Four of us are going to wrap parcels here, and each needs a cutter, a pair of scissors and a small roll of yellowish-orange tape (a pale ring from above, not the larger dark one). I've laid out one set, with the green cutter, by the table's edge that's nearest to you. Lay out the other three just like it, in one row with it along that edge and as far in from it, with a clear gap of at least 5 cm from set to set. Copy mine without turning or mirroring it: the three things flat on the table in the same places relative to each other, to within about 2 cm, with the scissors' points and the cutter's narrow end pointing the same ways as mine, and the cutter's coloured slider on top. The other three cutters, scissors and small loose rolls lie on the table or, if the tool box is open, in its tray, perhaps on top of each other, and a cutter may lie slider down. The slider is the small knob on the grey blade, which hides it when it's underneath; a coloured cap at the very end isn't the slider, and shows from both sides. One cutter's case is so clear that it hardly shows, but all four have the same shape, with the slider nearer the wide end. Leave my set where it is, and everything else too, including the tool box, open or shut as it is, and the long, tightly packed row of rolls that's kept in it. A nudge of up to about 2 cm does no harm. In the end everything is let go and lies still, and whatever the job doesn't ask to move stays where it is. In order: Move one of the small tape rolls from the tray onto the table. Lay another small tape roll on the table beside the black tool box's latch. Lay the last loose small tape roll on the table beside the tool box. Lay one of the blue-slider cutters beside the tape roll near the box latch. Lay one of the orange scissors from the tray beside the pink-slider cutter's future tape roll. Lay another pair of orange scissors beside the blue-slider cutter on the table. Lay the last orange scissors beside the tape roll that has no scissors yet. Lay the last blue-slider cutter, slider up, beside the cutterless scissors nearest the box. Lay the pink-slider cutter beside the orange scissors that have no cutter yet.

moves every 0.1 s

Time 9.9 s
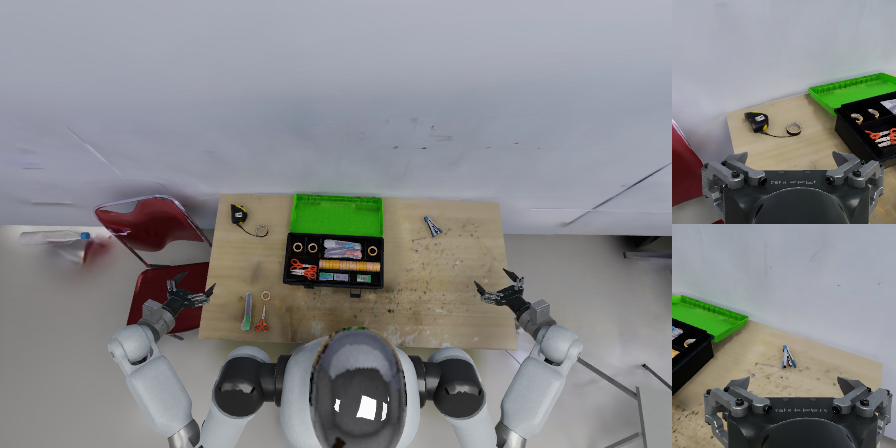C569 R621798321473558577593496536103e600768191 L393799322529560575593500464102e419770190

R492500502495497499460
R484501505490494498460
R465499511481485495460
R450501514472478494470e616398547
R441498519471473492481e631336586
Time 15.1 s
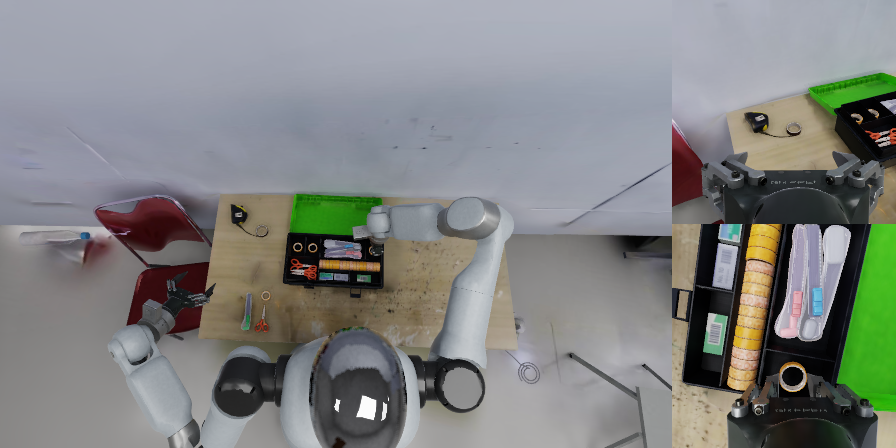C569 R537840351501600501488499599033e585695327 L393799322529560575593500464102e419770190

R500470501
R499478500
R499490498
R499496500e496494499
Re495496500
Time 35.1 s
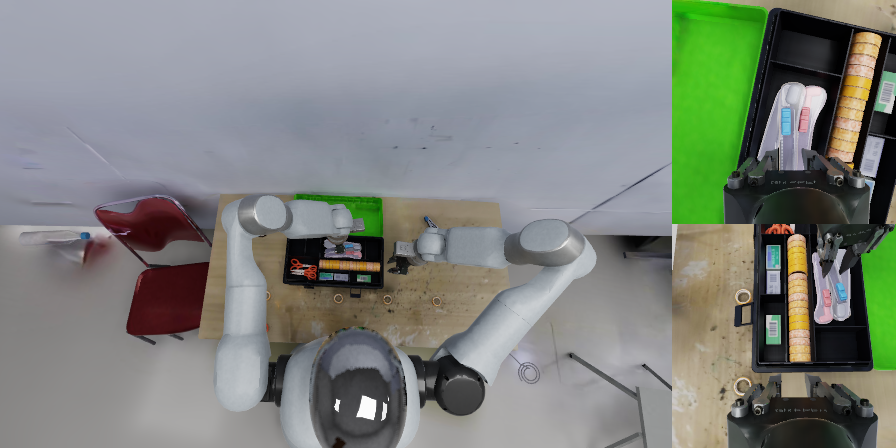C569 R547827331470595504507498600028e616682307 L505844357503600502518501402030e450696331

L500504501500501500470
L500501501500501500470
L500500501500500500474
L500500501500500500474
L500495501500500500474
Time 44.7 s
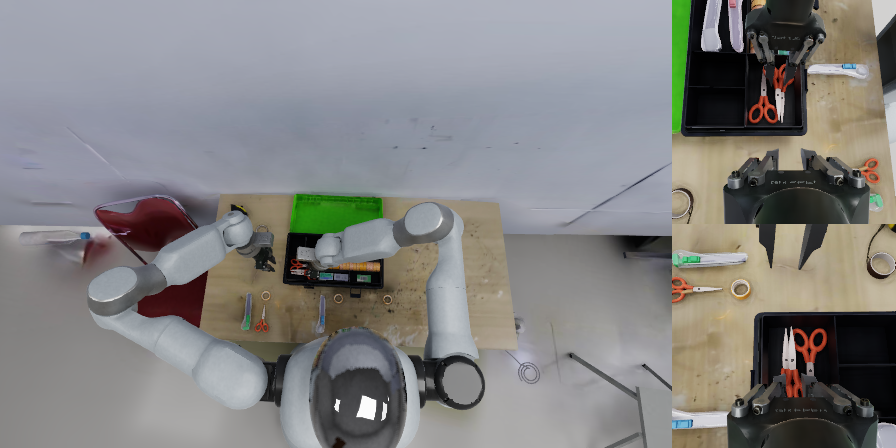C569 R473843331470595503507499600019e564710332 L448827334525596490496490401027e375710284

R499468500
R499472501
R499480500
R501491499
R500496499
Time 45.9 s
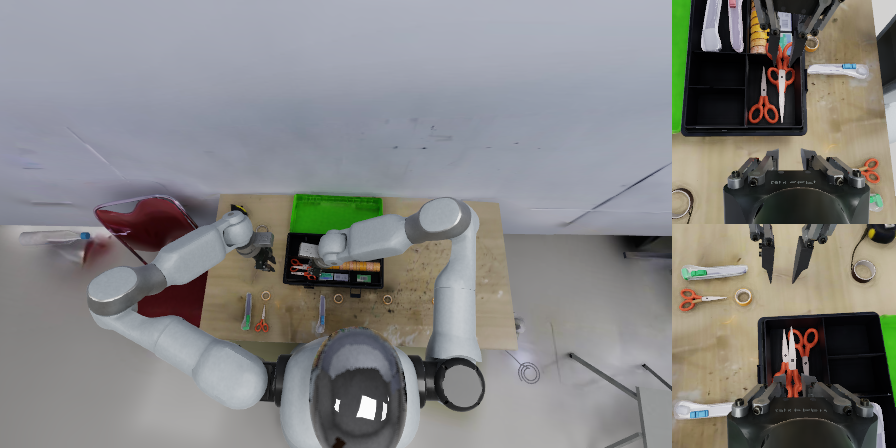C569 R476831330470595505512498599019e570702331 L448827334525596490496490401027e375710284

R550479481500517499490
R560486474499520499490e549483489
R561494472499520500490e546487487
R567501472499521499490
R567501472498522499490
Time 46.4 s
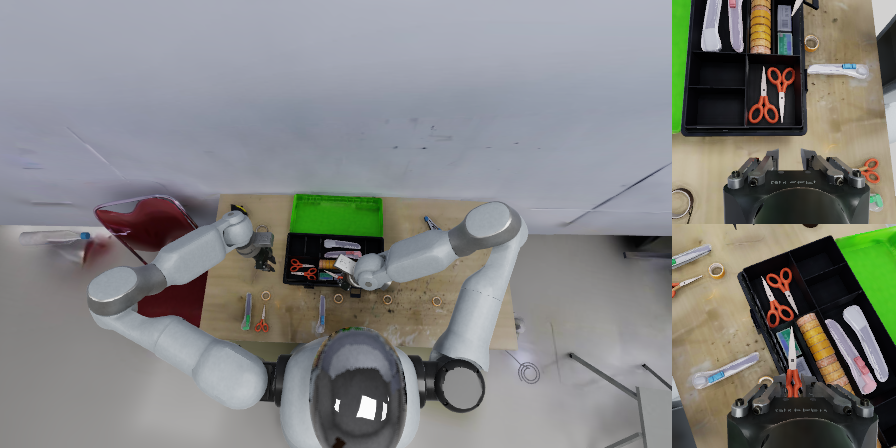C569 R507825319475595517550498586019e597697323 L448827334525596490496490401027e375710284

R566501471498522499490
R566501472498522499490
R565501471498522499490
R565501473498523499490
R565502473498523499490
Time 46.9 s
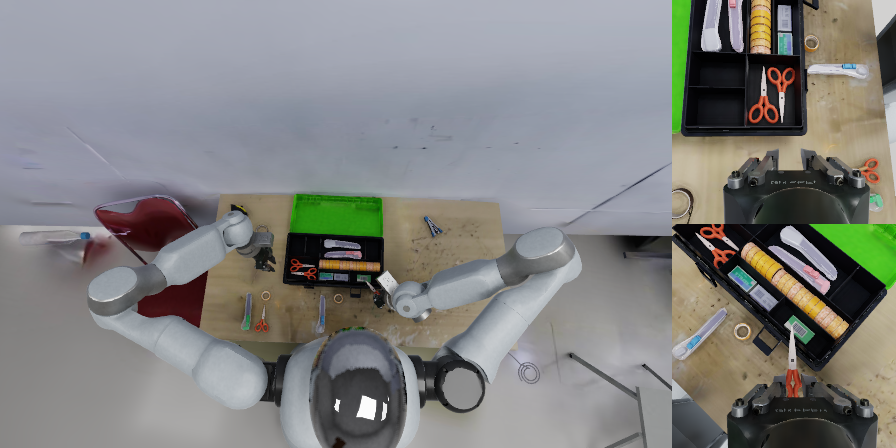C569 R538826307485596523580498560019e623699305 L448827334525596490496490401027e375710284

R565504473498523499490
R565516473498523500490e554512433
R566527473498523500490e548517428
R568540472498524499490
R568546473498525499490
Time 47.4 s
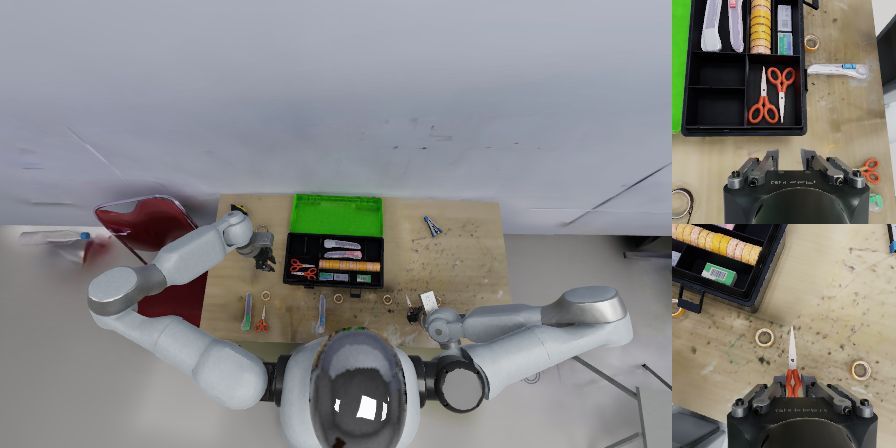C569 R568837295494596527597499524019e644705274 L448827334525596490496490401027e375710284

R568550473497524499490
R568550474498523499490
R555548480499517498490e503516491
R542546483498512498490
R520533493499505499490
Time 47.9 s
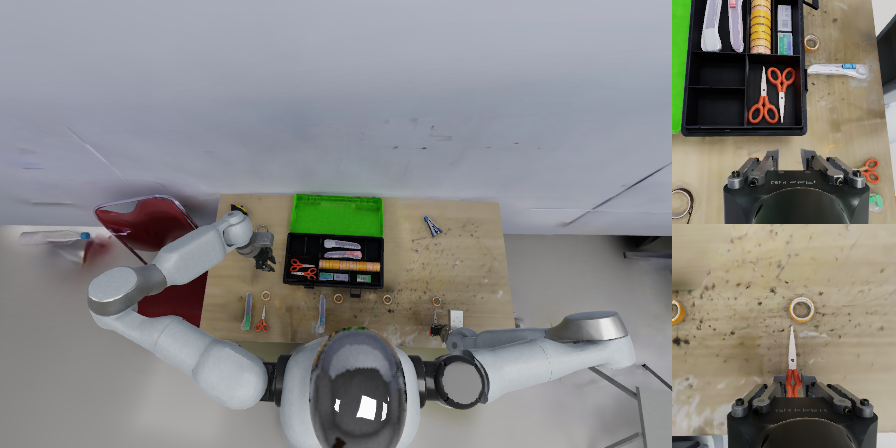C569 R592859285502597525600500493019e647712265 L448827334525596490496490401027e375710284

R510522497e488512536
R501512499e488507534
R502508498
R502505497499500499514
R502503498499500499513e493501516
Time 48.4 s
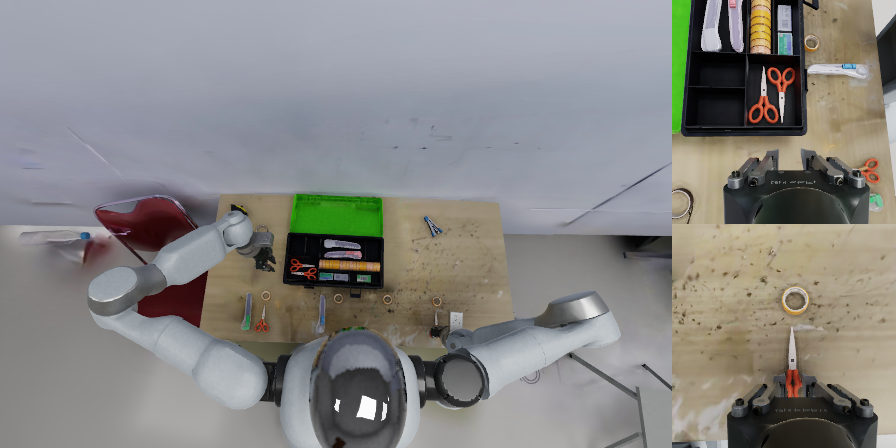C569 R593864285503597524600499492023e644715275 L448827334525596490496490401027e375710284

R500501501500500500512e494499514
hold
R502501499
hold
hold
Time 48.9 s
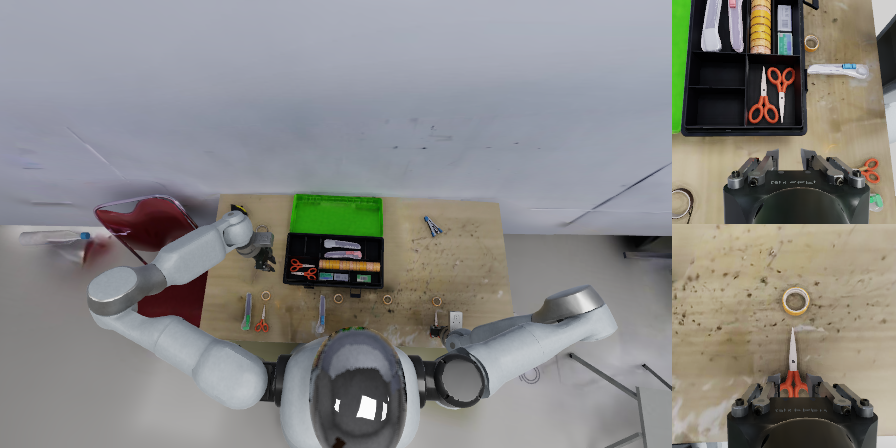C569 R593864285503597524600499492031e643714278 L448827334525596490496490401027e375710285

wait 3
R500493500 L510503501
R500486500 L520506501501500500500
R489471507501494500500 L541511502
R479459513502489500500e501469496 L556514503502501500500
R460451526504480500496 L549512502
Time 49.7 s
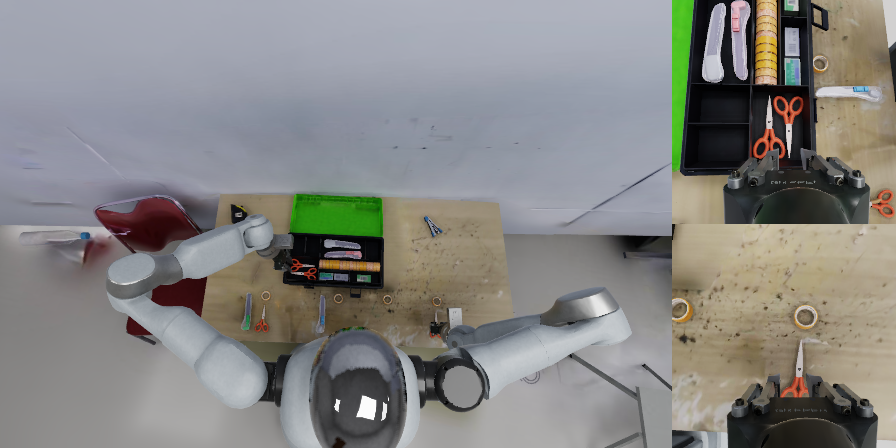C569 R589852288501597526600497505031e643705277 L464832335525596492496493400027e381713294

R448449533506471499500 L532508500
R439448539507467501500e479462528 L513504500
R439449537506467501500e479460521 L505501501
R439458541506467502500
R438467542507466502500
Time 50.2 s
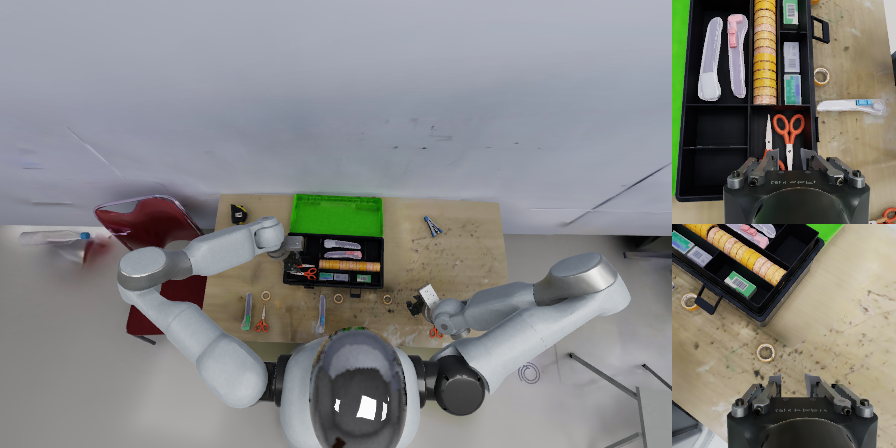C569 R562830306484594531581495558028e632689292 L470834335525596492496493400027e384715299

R441482541507466502500 Le503490505
R441492541507466503500e469495532 Le503488506
R443499541506467503500e469501530
R443500542505468504500
R445499542505468504500
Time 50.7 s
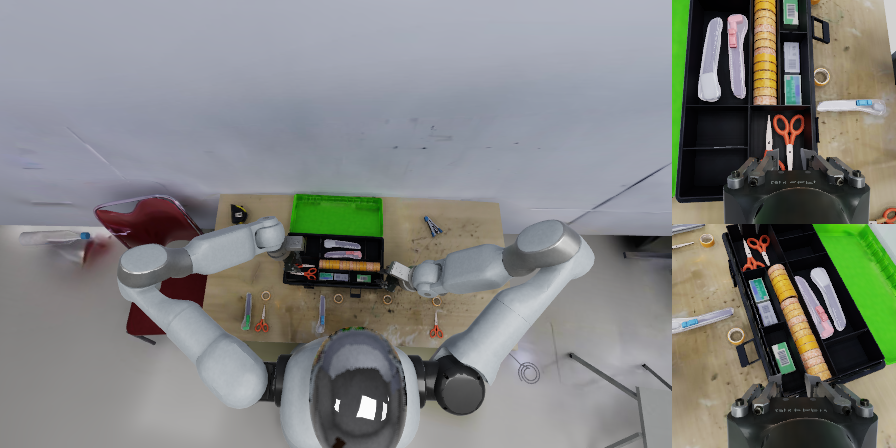C569 R534827324461589522534492594028e616685308 L470834335525597492496493400027e385713300

R447499542505470504500
R461500532503478503500e475507518 Le504486506
R475500523502486502500e486508511 Le505485507
R489500512501494501500
R495499506
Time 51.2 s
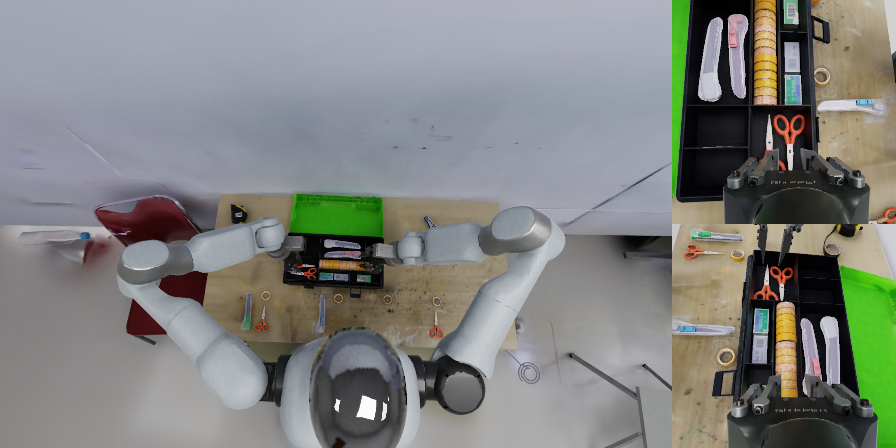C569 R521827336452587513507489599028e605686316 L470834335525597492495493400027e386710302

hold
hold
hold
hold
hold
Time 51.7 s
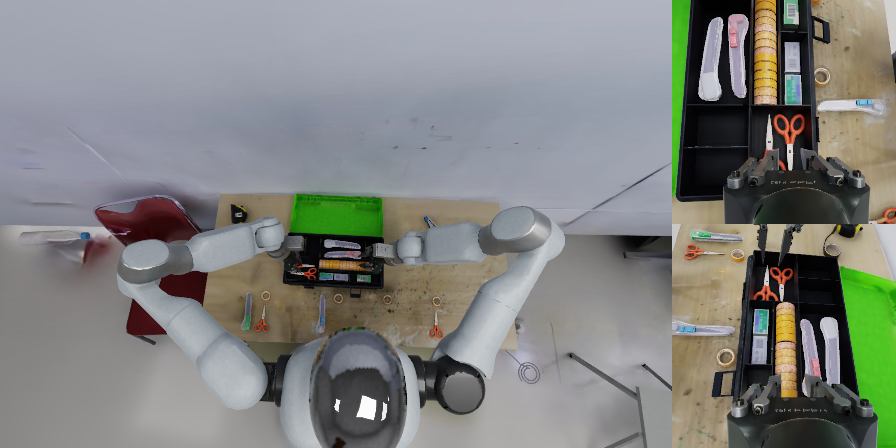C569 R521827336452587513506489599028e605686317 L470833335525597492496493400027e387710302

hold
hold
L506507497
L512514495500499500500
L511525494
L506532497
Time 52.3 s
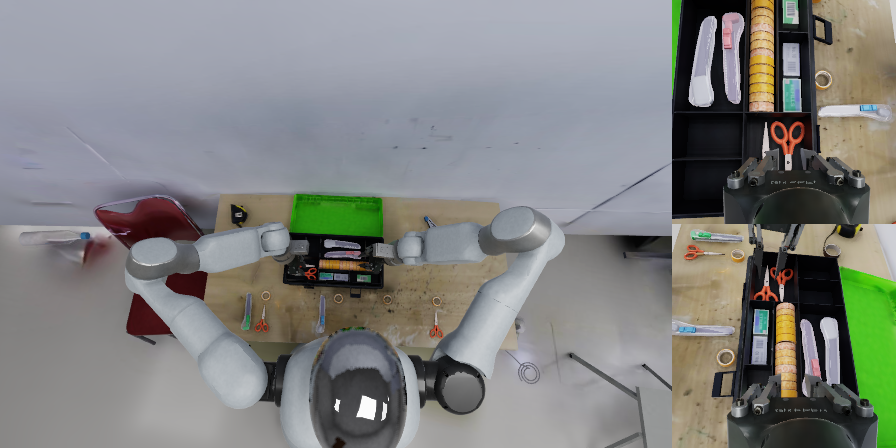C569 R521827336452587513506489599028e605686317 L474841333525596492496493400027e389713305

L502527499
L499518500e509502509
L499510501e507496508
L498507501
L499503500500500501472
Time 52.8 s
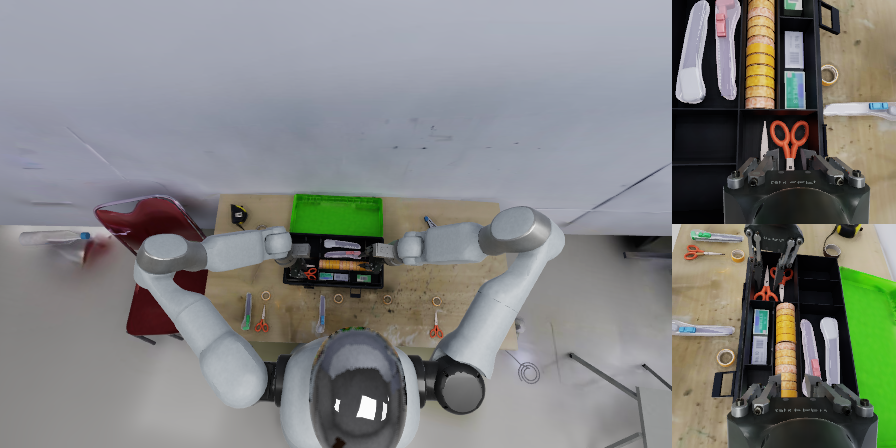C569 R521827336452587513506489599028e605686317 L474847333525596492496493400023e393715308

L499502500500500500472
L499501499500500500481
L499501499500500500481e505491506
L498495499500500501481e504485505
L498488499
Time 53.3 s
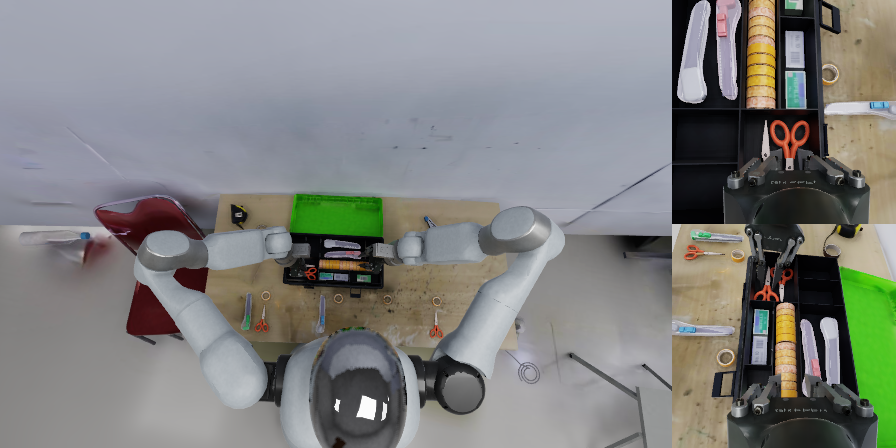C569 R521827336452587513506489599028e605686317 L474847333525597493496493400019e394713309

L500474499
L500464499
L501469500
L503478499
L502490498e502486500
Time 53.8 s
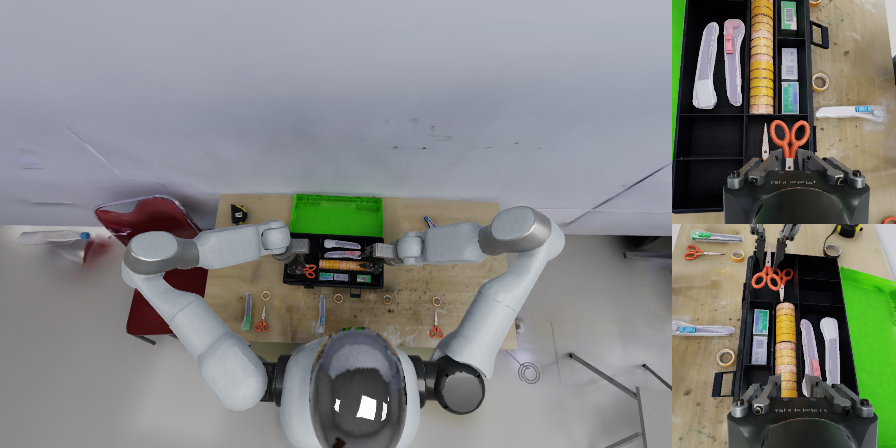C569 R521827336452587513506489599028e605686317 L474834333524597493496493400019e391705306

L501495500e503489502
hold
hold
hold
hold
hold
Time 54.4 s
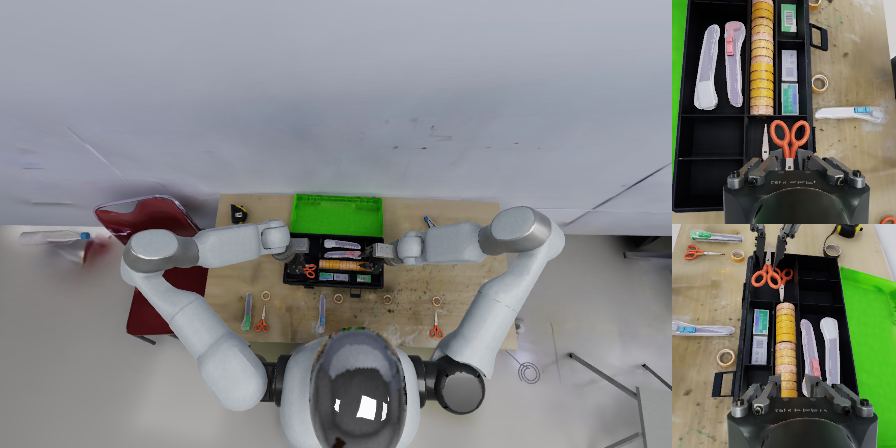C569 R521827336452587513506489599028e605686317 L474833333524597492496493400019e392703307

hold
hold
L504500495500504500490
L507500491501508500490
L513500481501519500490
L518500473501527500490
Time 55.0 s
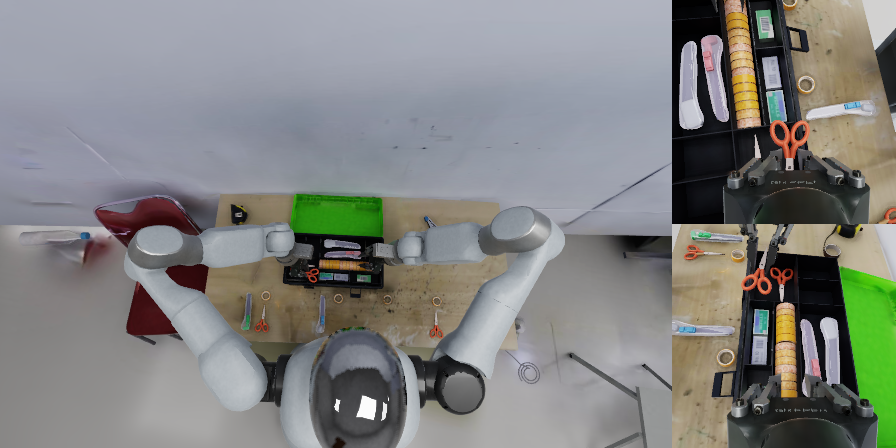C569 R521827336452587513506489599028e605686317 L478833328523597490478495403019e396701310

L522500468501531499490
L522500467500532499490
L522500466500532500490
L523500468501532500490
L522502466501533499490
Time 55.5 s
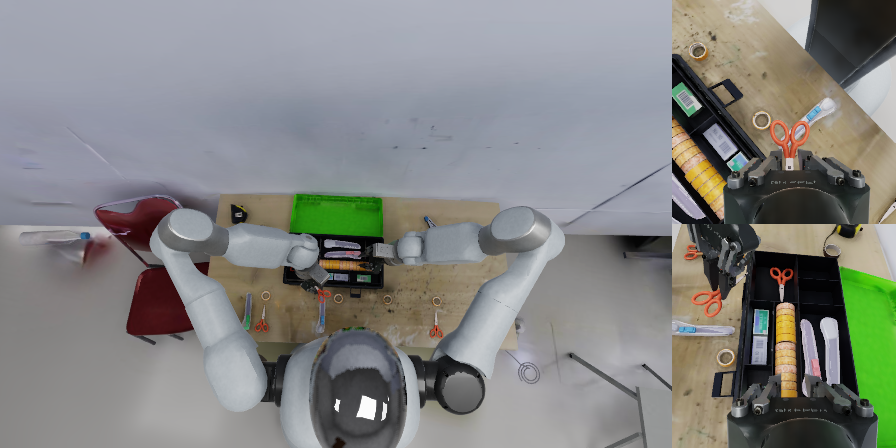C569 R521827336452587513506489599028e605686317 L489834311515597480428498431019e412699321

L522505467501533499490e532507519
L521518466500532499490e536519520
L524529466500532498490
L523540468500532499490
L521546470500531499490
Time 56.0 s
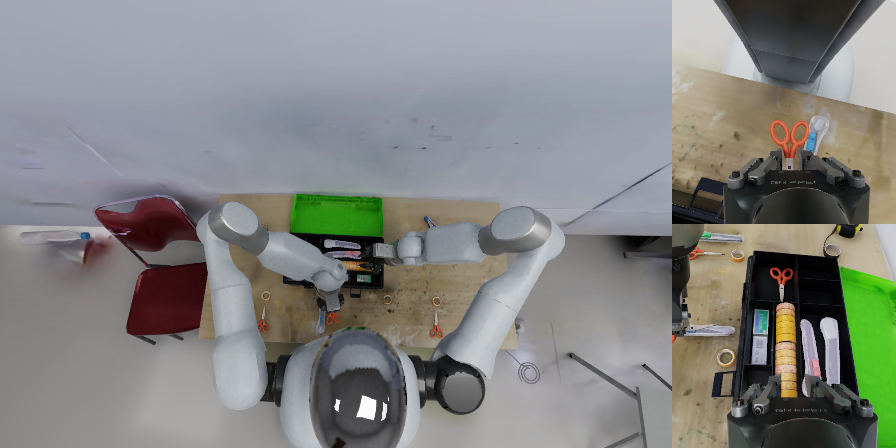C569 R521827336452587513506489599028e605686317 L498844295506597476402500478019e432706330

L516547477500523499490e530553506
L511545484500516500490e513557498
L507532492499507500490
L505520499
L502512505e490520494
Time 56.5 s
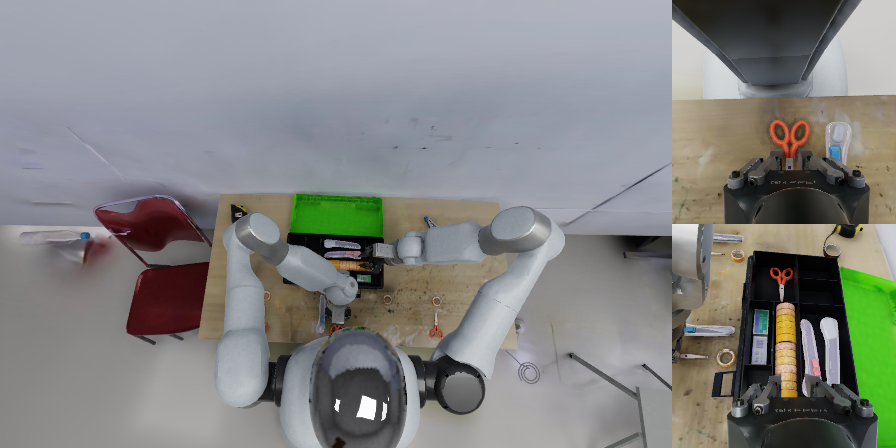C569 R521827336452587513506489599028e605686317 L503863287500597475400501504019e442726330

L500508501e486521493
L501504500500499500514
L502501502501500499512
L501501502501500500510
Le494506497
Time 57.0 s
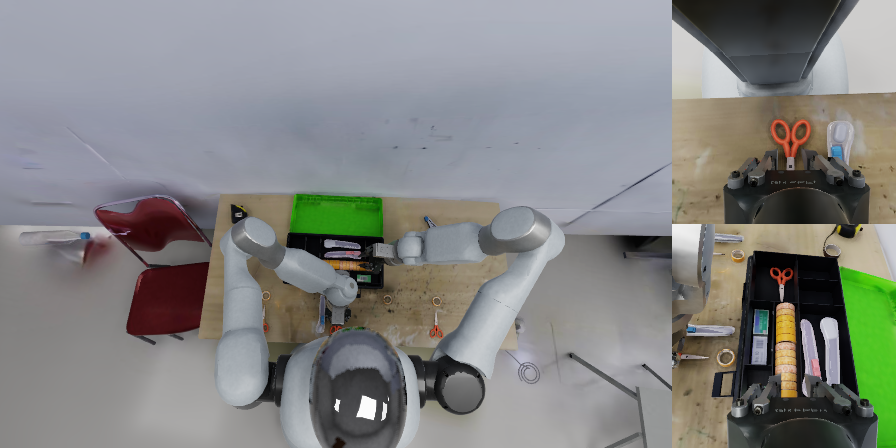C569 R521827336452587513506489599028e605686317 L503864287500597475400501504030e439731328

Le494506497
hold
hold
hold
L500494501
L500487501
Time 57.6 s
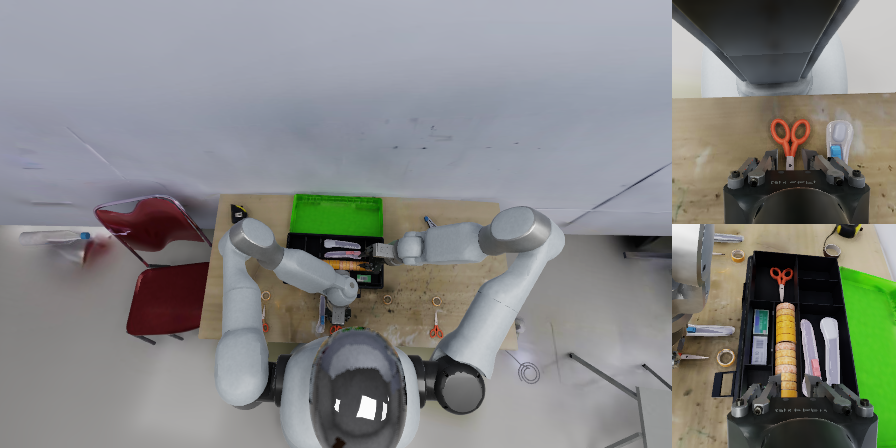C569 R521827336452587513506489599028e605686317 L503863287500597475400501504030e436730328

L492470508501505497500e474484497
L484458514502511494500e460473494
R492501499 L470451526505519490500
R484502499 L462449532508526487500
R464505497 L453450536511527489500
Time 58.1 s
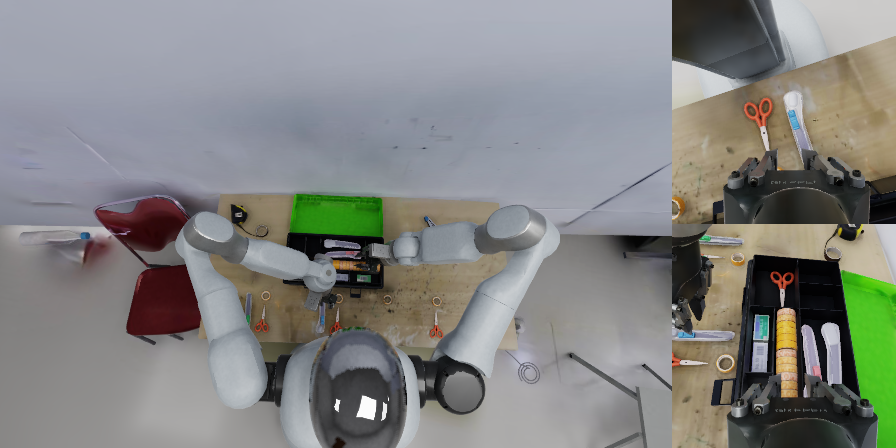C569 R516828336452587513507489599028e602688319 L490842301509598484407514535030e414712322

R449507497 L453450534512527490500e428456451
R436508494499499501500 L453460535513527492500e433470444
R434509495e467534518 L453471537515525493500
R436509496499500500500e470537515 L453486536515525497500
R438508496 L451496537515524500500e473486461
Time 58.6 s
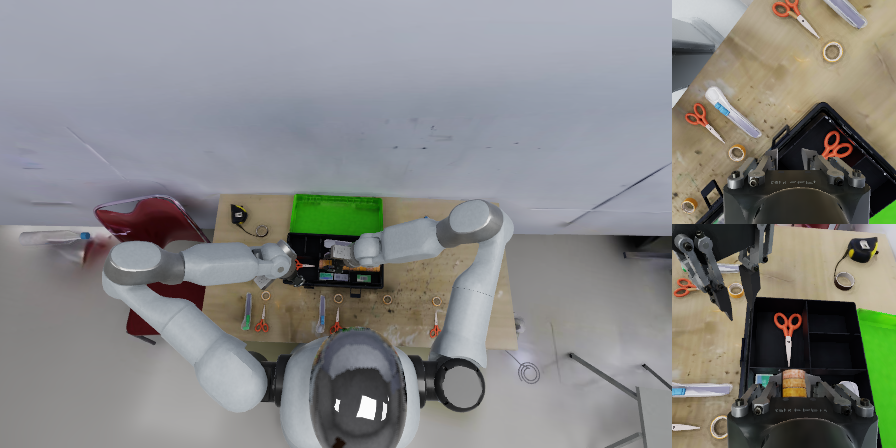C569 R486832335452587512507490599028e587701328 L467827323518598503438509578030e385698298

R454505498499500501500 L451500538515525504500e487480476
R471503499e487520504 L449500541515525507500
R489502502e501515501 L451500541513525509500
R496501500 L450500542512525511500
R501500501 L451500541510526513500e516471511
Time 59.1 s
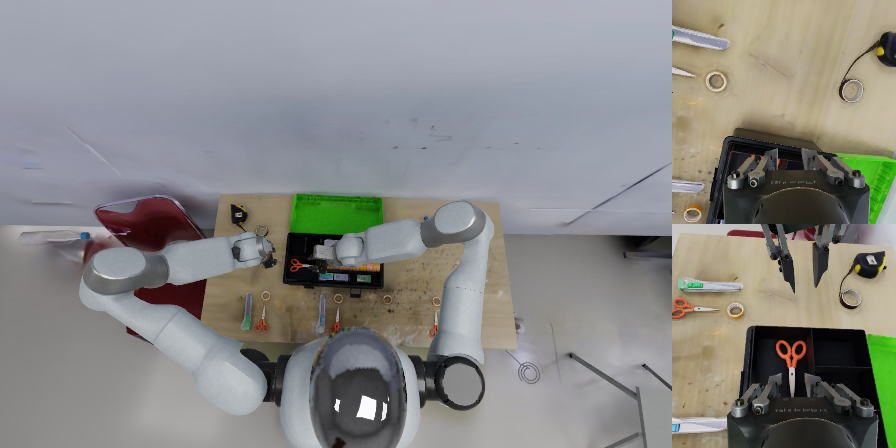C569 R475833335451587511506491599028e580708330 L443828345511597520483482597030e383688292

R501500501 L452500539508526514500e520472516
L463500530506519511500
L475501520503511507500
L490501509501505503500
Re504504499 L496499505
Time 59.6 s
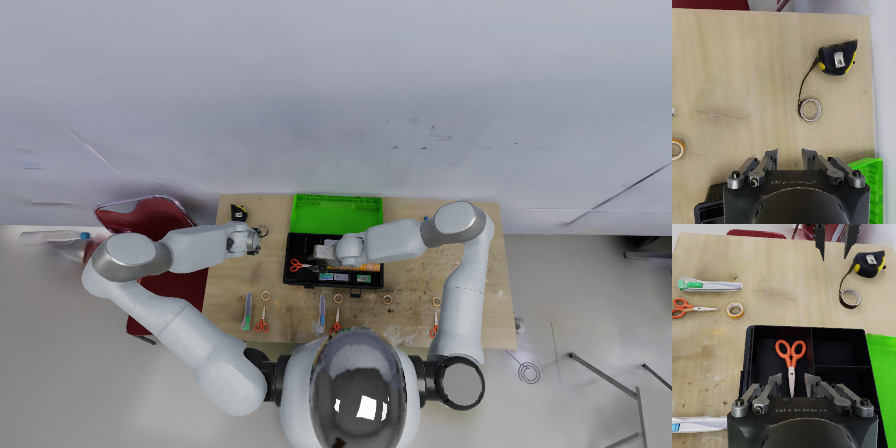C569 R476833335452587511507491599028e580708330 L430828356503597526510474596030e389681297

Re504504499
hold
hold
hold
R494501501
R488502501
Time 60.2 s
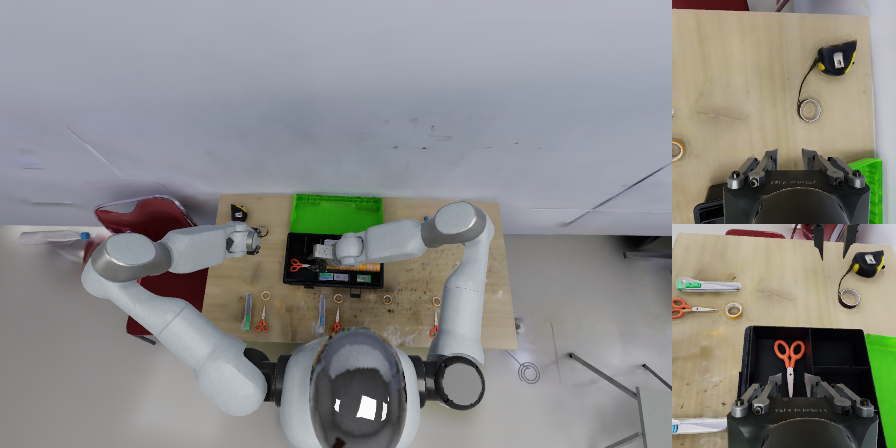C569 R475833336452587511507491599028e580710330 L430827357503597526510474596030e389681297

R480511501
R476519502
R483526502
R492529501
R500525500
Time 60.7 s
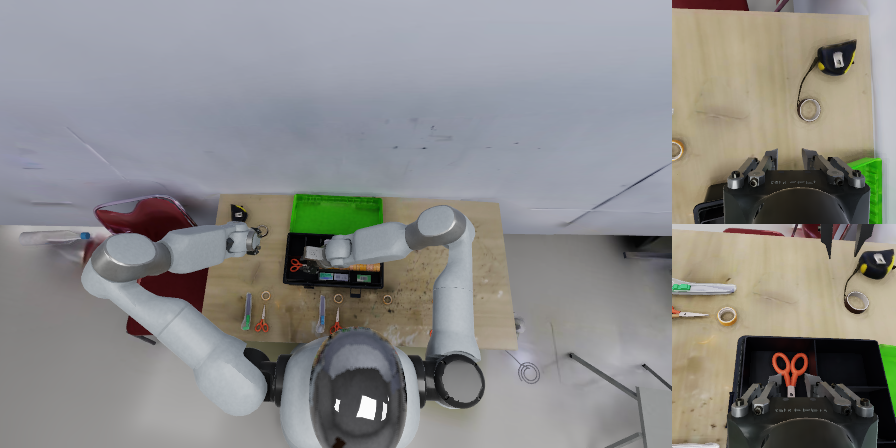C569 R467843337451587511507491599028e572717331 L430827357503596526510474596030e389681297

R502518499
R500509500
R500507499
R500504499500499500472
R500503499500499500473
